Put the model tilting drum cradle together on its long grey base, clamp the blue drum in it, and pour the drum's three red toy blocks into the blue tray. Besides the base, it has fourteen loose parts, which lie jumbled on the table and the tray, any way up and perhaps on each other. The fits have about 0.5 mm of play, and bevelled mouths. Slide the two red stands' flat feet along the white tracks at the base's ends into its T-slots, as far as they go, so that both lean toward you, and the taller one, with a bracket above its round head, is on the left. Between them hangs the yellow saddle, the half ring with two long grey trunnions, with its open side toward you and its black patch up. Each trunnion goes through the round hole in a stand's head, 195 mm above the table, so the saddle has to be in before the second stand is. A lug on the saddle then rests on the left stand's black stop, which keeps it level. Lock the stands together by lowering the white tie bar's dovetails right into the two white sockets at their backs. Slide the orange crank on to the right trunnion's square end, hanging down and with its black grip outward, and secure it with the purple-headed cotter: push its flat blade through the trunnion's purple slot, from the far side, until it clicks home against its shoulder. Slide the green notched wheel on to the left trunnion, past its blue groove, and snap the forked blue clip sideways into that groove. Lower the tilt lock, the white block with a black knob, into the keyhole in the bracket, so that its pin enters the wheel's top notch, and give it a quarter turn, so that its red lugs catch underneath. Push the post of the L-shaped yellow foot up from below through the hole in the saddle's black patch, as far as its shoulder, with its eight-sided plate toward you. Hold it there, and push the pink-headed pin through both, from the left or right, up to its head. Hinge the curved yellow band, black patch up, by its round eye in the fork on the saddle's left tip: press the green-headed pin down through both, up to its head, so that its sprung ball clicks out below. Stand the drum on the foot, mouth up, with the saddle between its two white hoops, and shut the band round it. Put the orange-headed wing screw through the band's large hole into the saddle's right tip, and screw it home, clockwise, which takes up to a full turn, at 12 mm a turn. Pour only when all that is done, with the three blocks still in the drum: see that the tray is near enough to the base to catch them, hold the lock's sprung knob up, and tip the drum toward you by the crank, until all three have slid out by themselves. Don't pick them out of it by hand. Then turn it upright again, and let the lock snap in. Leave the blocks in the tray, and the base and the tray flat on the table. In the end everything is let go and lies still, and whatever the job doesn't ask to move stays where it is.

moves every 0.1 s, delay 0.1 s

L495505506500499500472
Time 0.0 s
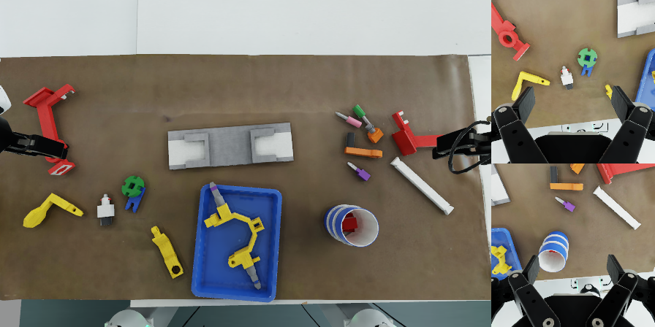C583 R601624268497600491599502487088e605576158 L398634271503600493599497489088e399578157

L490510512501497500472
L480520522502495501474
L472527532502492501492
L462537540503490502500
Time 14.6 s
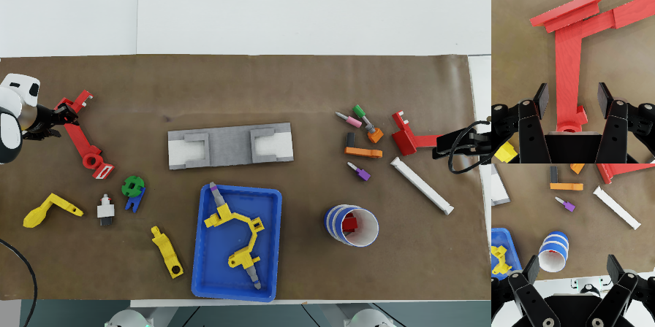C583 R601624268497600491599502487088e605576158 L367693300498600504584499555060e393592185

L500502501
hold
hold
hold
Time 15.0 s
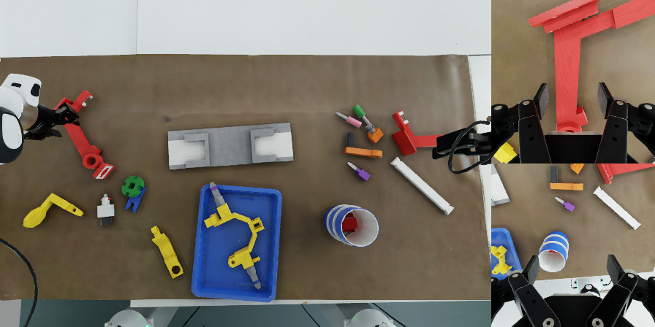C583 R601624268497600491599502487088e605576158 L367694300498600504584499554060e393593185

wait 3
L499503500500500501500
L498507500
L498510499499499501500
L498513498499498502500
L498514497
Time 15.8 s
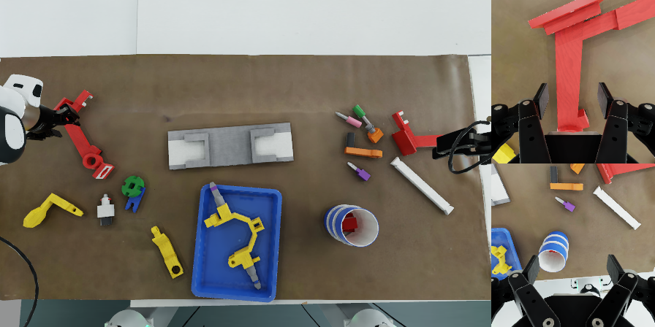C583 R601624268497600491599502487088e605576158 L366696300497600504584500554060e393593185

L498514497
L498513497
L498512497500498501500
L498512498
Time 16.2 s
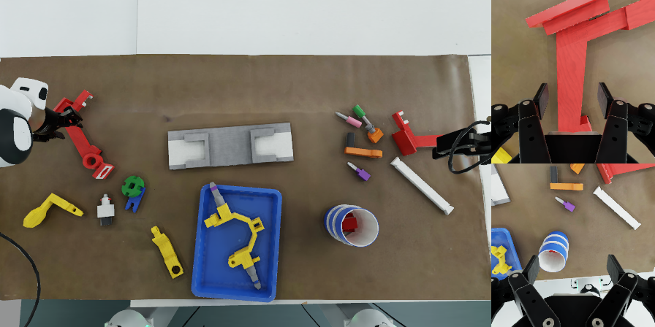C583 R601624268497600491599502487088e605576158 L366700299496600503584502555060e393594187

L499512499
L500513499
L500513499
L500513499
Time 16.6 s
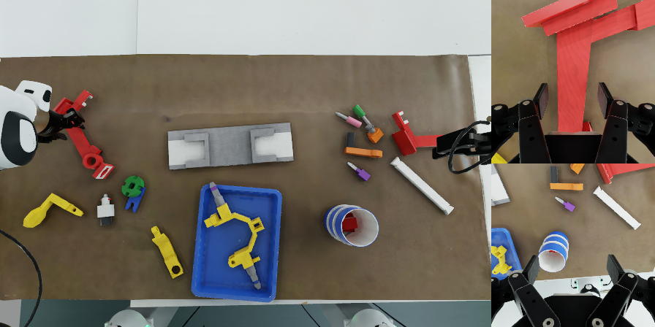C583 R601624268497600491599502487088e605576158 L365703299495600503583502555060e393595188

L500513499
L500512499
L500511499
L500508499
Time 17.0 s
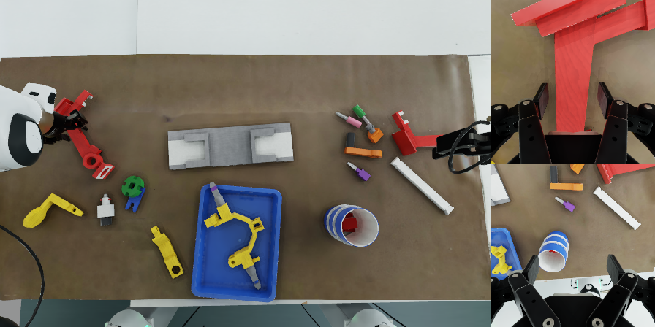C583 R601624268497600491599502487088e605576158 L365707299495600503584502555060e392596189

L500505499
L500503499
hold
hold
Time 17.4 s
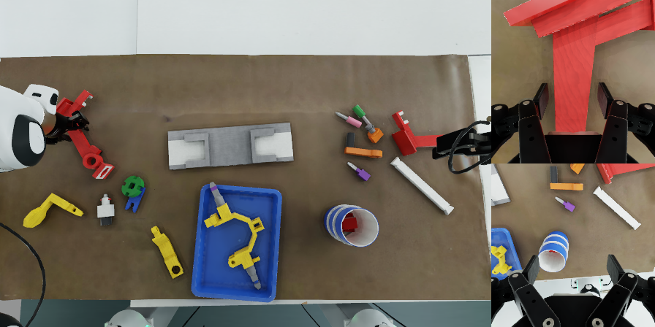C583 R601624268497600491599502487088e605576158 L365709299495600503584503555060e392597190

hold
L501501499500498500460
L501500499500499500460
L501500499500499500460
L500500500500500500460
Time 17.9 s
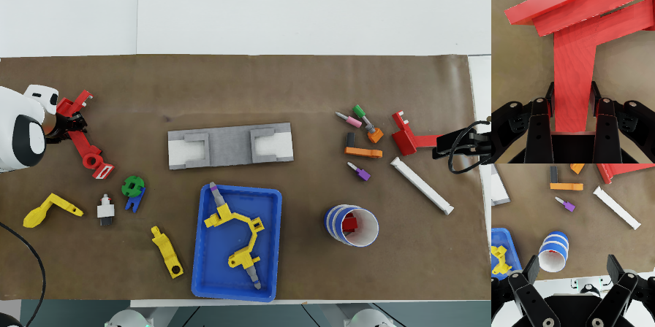C583 R601624268497600491599502487088e605576158 L365709299495600503583503556038e392597190

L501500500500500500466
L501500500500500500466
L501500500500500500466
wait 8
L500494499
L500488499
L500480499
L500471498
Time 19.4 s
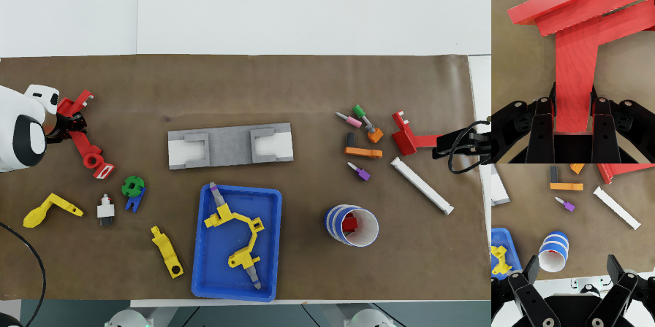C583 R601624268497600491599502487088e605576158 L365709299495600503583503556034e393596189

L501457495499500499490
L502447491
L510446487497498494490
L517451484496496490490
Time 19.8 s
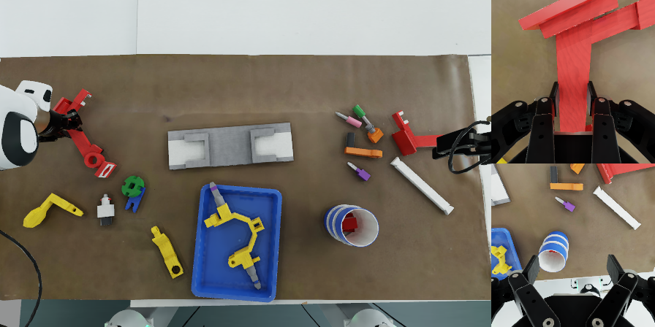C583 R601624268497600491599502487088e605576158 L366700299495600504583502556029e393594187

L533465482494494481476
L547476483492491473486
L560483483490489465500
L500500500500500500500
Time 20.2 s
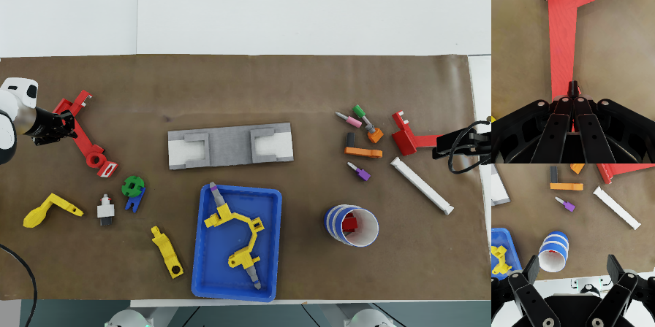C583 R601624268497600491599502487088e605576158 L376691293512599498577492563000e393591182

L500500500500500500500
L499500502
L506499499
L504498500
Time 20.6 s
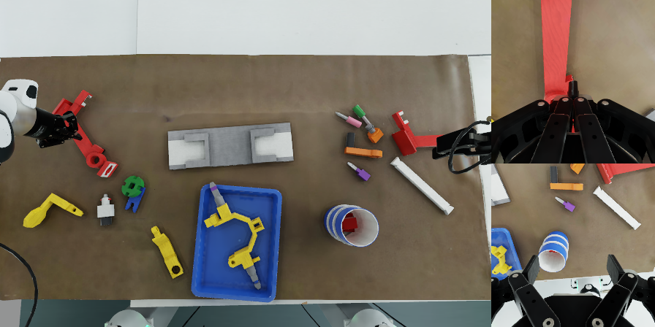C583 R601624268497600491599502487088e605576158 L378691293515599497576491564000e393591182

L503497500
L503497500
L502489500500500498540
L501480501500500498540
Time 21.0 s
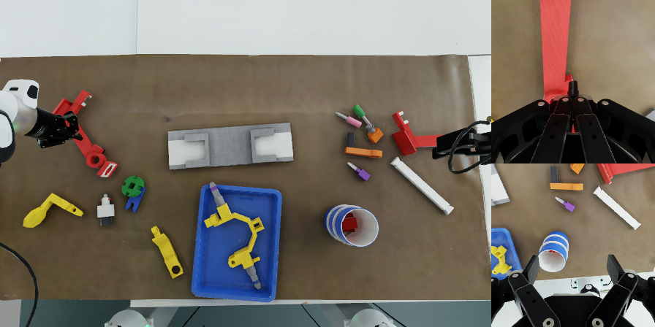C583 R601624268497600491599502487088e605576158 L378691293515599497576491564001e393590182

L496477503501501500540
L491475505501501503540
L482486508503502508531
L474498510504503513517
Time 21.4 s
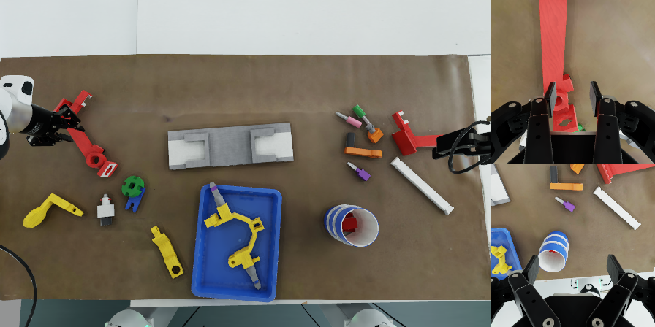C583 R601624268497600491599502487088e605576158 L377687294513599498577491564049e393590182

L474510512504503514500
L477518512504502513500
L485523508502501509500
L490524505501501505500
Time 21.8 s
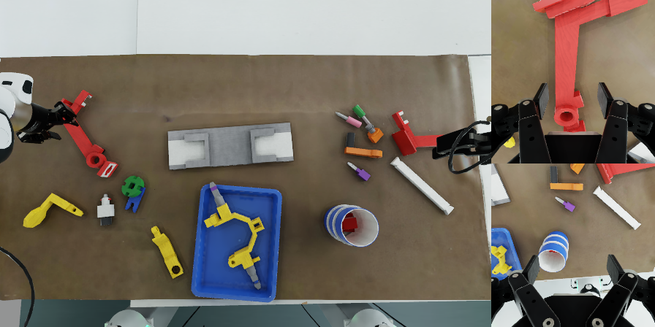C583 R601624268497600491599502487088e605576158 L370689297501600502579498562060e393590182

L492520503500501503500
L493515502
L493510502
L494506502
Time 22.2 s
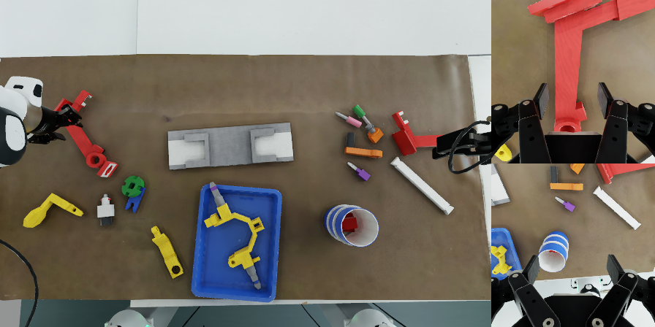C583 R601624268497600491599502487088e605576158 L370695298499600502579499562060e393592184

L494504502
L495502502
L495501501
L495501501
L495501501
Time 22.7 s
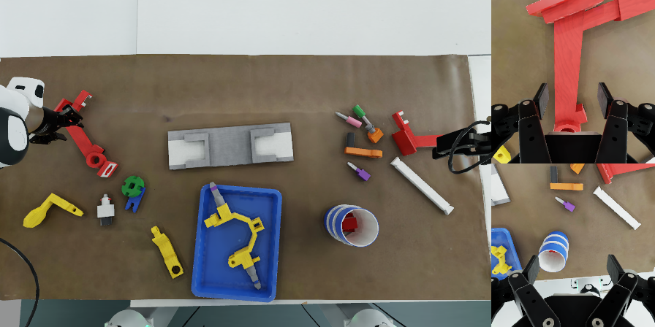C583 R601624268497600491599502487088e605576158 L369696298499600502579500562060e393592184

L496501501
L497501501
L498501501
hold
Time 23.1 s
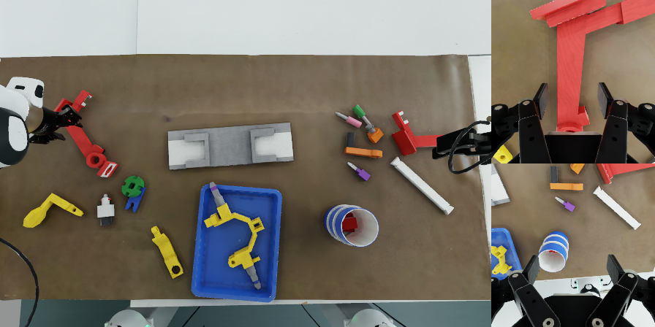C583 R601624268497600491599502487088e605576158 L368696298497600503579501561060e393592185

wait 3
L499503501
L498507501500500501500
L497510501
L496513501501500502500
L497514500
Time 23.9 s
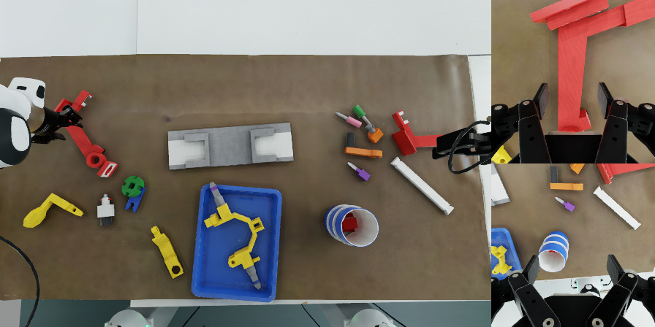C583 R601624268497600491599502487088e605576158 L367698299496600503579501561060e393593185

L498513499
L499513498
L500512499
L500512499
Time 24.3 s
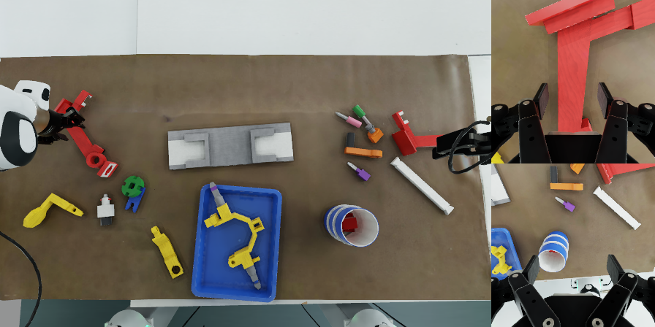C583 R601624268497600491599502487088e605576158 L367702299495600504579502561060e393594187

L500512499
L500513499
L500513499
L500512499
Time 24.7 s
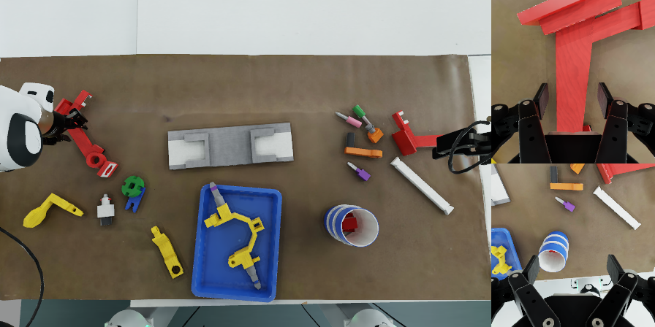C583 R601624268497600491599502487088e605576158 L366705299495600503579502561060e393595188

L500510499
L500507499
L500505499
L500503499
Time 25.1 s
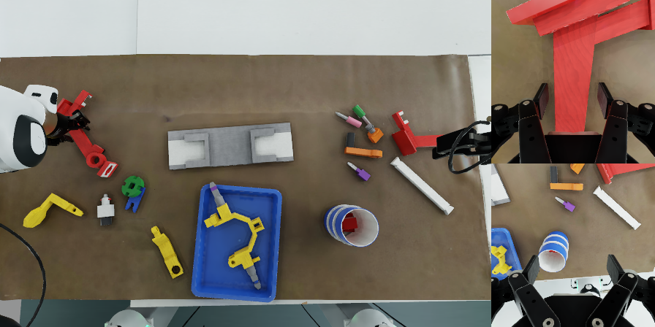C583 R601624268497600491599502487088e605576158 L366708299495600503579502561060e393596189

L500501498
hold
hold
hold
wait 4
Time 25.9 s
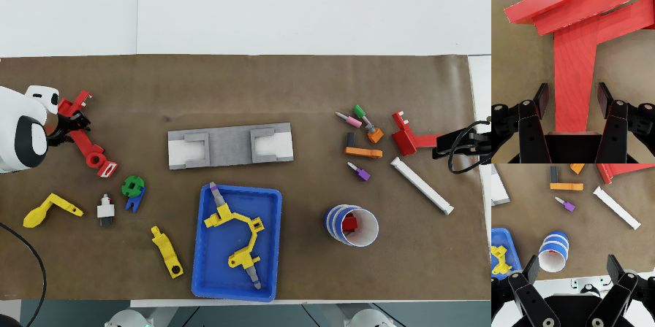C583 R601624268497600491599502487088e605576158 L366709299495600503579502561060e393596189

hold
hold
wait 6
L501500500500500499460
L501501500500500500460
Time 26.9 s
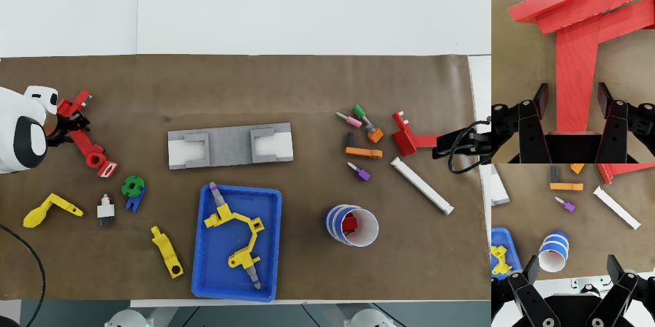C583 R601624268497600491599502487088e605576158 L366709299495600503579502561059e393596189

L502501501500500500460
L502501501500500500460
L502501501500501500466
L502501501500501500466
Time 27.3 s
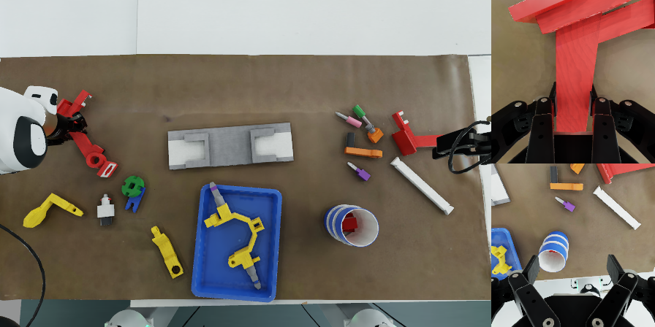C583 R601624268497600491599502487088e605576158 L366709299495600503579502561034e393596189

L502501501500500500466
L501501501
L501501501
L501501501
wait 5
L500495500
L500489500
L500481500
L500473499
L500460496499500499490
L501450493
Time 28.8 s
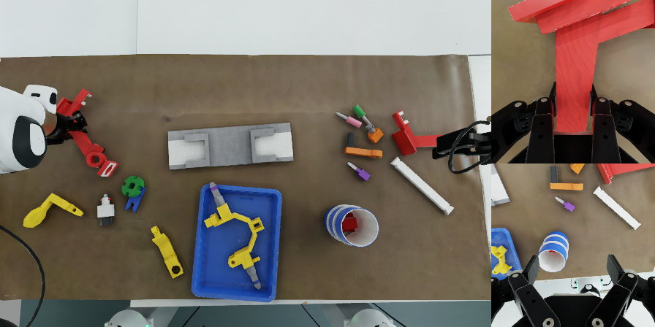C583 R601624268497600491599502487088e605576158 L367707299495600504579501561034e393595188

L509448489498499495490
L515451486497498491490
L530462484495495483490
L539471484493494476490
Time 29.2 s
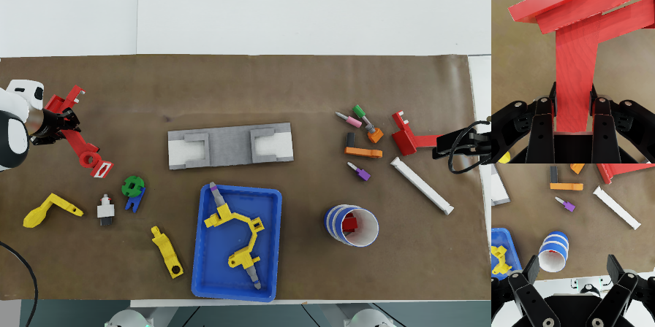C583 R601624268497600491599502487088e605576158 L371694296501600502577498563034e393591183

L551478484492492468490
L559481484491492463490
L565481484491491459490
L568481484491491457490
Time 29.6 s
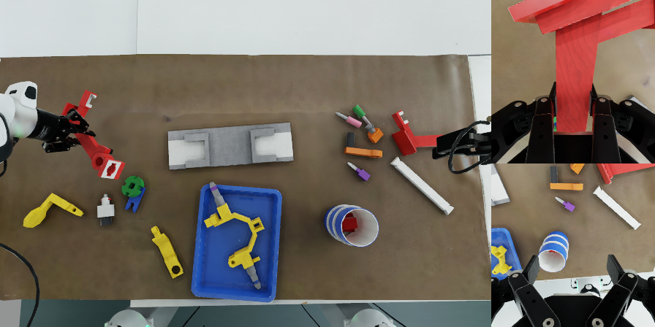C583 R601624268497600491599502487088e605576158 L389689290534594496565480573034e392590181

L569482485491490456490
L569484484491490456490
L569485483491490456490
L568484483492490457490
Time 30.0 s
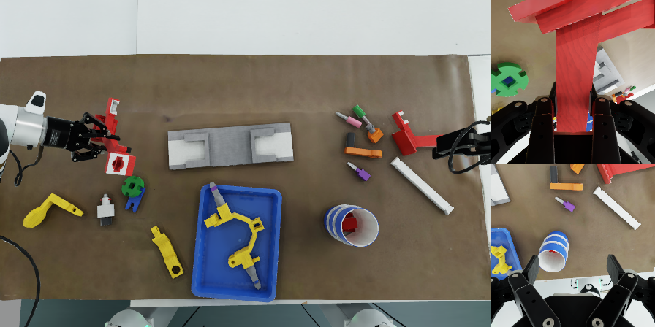C583 R601624268497600491599502487088e605576158 L411685286573569495540464584034e389591182

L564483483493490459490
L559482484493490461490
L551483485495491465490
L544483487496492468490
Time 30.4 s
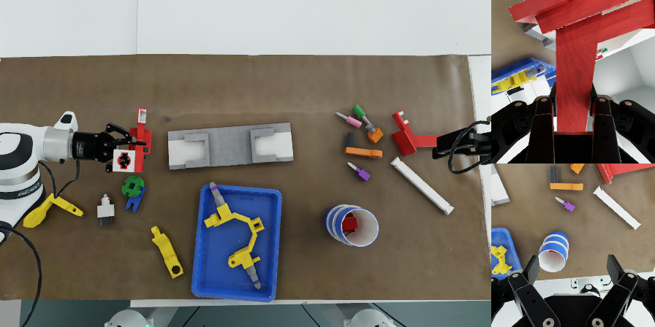C583 R601624268497600491599502487088e605576158 L433682281594533500513462592034e387592183

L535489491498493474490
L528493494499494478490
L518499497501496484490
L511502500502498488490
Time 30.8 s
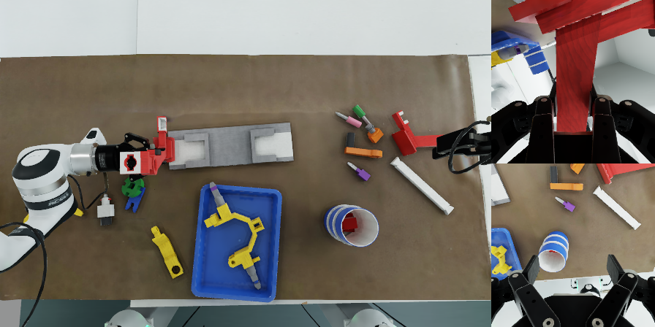C583 R601624268497600491599502487088e605576158 L445682277599510506497467594034e387594185

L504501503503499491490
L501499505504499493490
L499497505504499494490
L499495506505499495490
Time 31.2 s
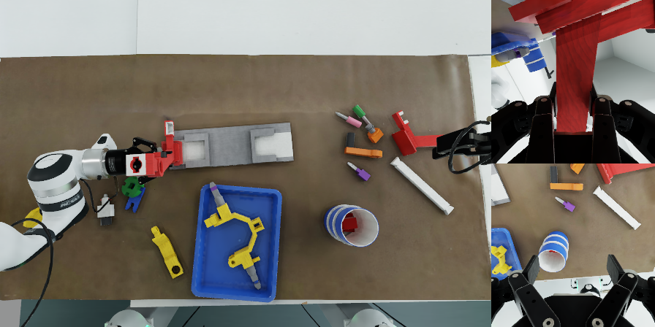C583 R601624268497600491599502487088e605576158 L448686276600505508494469595034e386596188

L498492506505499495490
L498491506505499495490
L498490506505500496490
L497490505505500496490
